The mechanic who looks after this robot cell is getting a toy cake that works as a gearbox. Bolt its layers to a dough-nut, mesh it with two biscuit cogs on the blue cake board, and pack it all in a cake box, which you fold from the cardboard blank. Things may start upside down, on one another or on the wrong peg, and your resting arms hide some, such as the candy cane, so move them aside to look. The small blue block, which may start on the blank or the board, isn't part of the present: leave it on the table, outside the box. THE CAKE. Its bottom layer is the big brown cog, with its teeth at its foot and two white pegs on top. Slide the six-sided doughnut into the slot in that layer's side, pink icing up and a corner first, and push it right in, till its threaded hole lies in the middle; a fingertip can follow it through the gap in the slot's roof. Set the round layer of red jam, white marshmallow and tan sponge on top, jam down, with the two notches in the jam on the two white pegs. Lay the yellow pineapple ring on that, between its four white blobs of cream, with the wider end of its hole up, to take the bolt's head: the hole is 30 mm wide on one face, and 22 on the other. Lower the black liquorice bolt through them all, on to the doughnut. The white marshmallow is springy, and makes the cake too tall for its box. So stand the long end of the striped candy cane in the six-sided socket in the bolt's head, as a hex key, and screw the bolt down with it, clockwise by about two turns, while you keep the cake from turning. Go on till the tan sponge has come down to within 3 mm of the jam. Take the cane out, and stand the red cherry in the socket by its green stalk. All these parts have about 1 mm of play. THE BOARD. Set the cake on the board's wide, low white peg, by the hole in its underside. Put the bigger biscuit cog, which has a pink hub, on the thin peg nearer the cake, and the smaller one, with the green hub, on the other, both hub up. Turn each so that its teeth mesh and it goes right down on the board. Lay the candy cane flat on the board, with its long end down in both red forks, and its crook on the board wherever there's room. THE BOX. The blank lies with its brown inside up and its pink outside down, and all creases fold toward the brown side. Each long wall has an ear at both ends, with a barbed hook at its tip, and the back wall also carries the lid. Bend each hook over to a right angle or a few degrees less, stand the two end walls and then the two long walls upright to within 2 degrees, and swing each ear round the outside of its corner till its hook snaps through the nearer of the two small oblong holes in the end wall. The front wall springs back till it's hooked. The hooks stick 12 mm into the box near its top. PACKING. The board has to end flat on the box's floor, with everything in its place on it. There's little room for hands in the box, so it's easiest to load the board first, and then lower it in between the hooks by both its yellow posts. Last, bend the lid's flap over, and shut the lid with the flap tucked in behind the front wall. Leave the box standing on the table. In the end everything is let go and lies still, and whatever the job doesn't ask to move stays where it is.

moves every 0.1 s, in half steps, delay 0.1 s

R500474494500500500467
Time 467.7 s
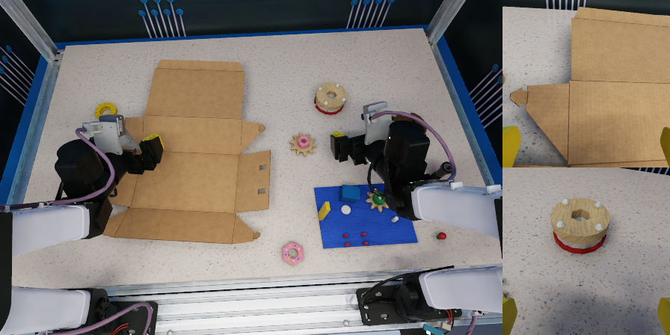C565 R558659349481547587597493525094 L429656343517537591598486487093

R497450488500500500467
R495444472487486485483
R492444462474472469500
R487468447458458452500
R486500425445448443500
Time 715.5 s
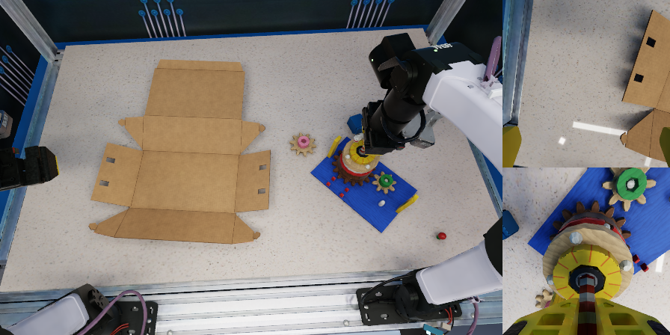C565 R558647330497600505494505400010 L392630306491594533597501524092

R504564502486520497491
R500500500500500500491
R500500500500500500491
R500506500
R500506500
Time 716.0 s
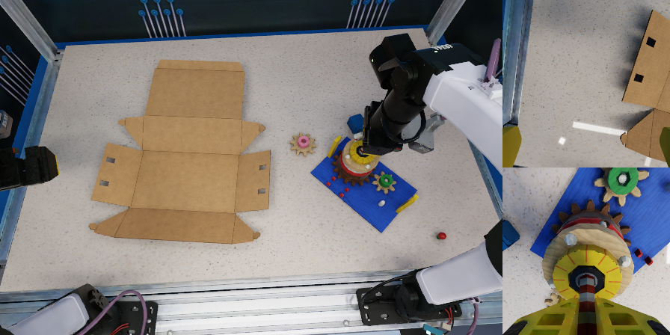C565 R558647330497600506485505401010 L392630306491594533597501524092

R500506500
R500506500
R500506502
R500506500
R500506500
R500506500
R500506500
R500506500
R500506500492498496540
R500506500486496493540
R500506500486490493540
R500502502490484495540
R500496502494472496539
R500494504496462498520
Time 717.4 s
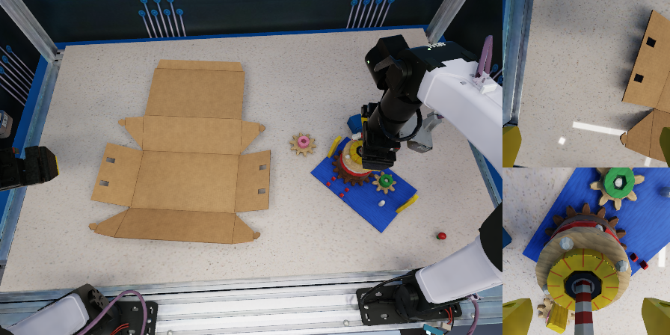C565 R558649330499600501489501401081 L392630306491594533597501524092

R500494506498442498500
R500494506498426498500
R500494508498396496500
R500494508498372496500
R500492508498354496500
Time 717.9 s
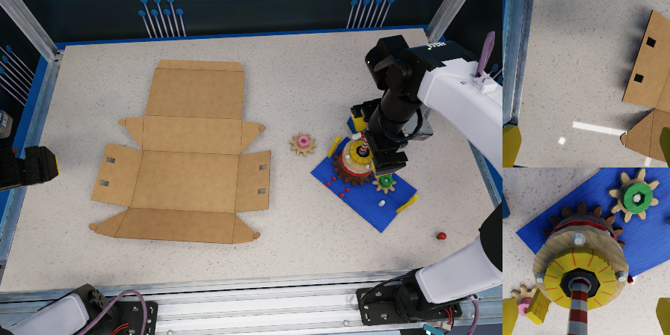C565 R558649329499600500529501404092 L392630306491594533597501524092

R500494508498344496500
R501494510498340496500
R501496510498336496500
R499494512498336498500
R499494512498336498500
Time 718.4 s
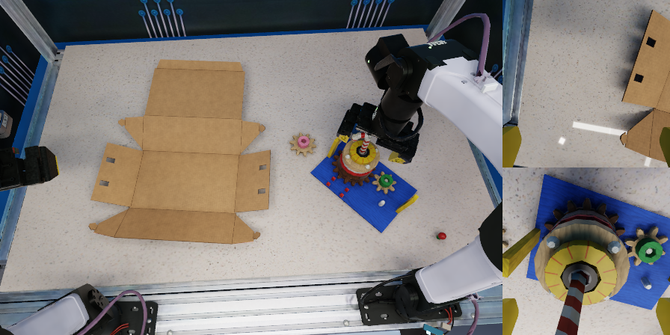C565 R558648329499600500593501464092 L392630306491594533597501524092

R499494512500336498500
R499496512500334498500
R499496512500334498500
R499494512500334498500
R497494512500334500500
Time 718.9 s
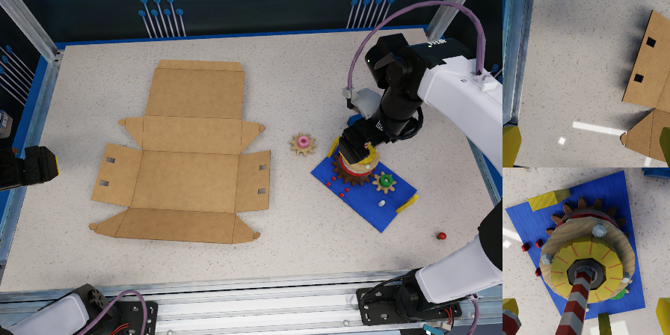C565 R559648329500600500582500557092 L392630306491594533597501524092

R497494512498336500500
R495494512498380500500
R495494512500424500500
R495496512500460500500
R495496510498478500500
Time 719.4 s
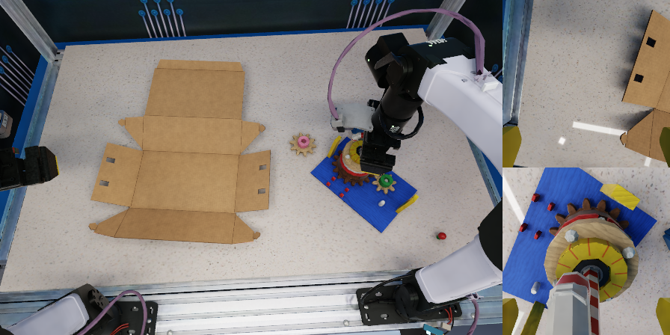C565 R559648329500600500524500597092 L392630306491594533597501524092

R495496510498488502500
R495496510498492502500
R493496510
R493496510
R493496510
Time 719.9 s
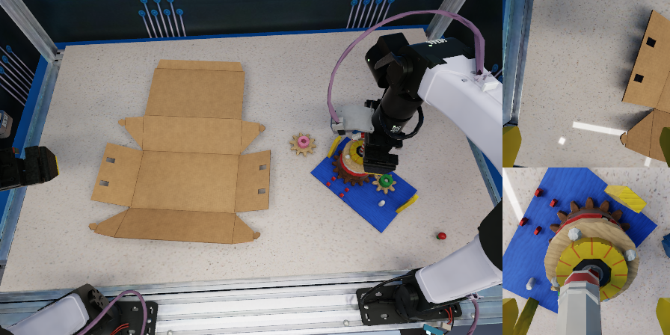C565 R559648329501600500516500599092 L392630306491594533597501524092

R495496510
R493496510
R494498508
R494498504
R494498504
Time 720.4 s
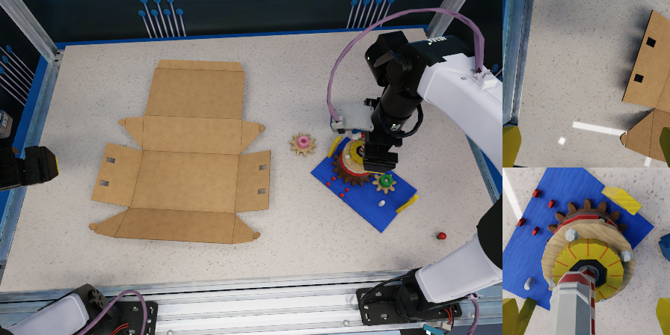C565 R559647330501600500515500599092 L392630306491594533597501524092

R496498504
R496498504
R494498504
R494498504
R494498506
R496498504
R496498506
R496498504
R494498504
R496498504
R496498504
R496498504
R494494504
R494492504
R496494504
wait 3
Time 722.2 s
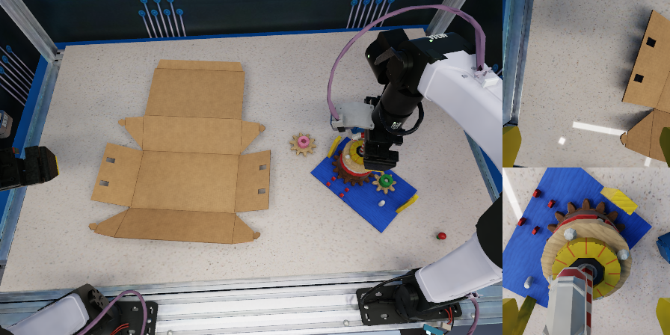C565 R559646330501600500515500599092 L392630306491594533597501524092

hold
hold
hold
hold
hold
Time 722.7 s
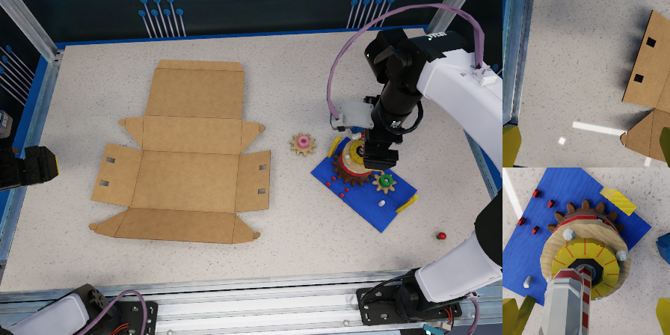C565 R559646330501600500515500599092 L392630306491594533597501524092

R496500498
R492500496
R492500498
R494500498
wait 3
R498500498502502502460
R498500498502502502460
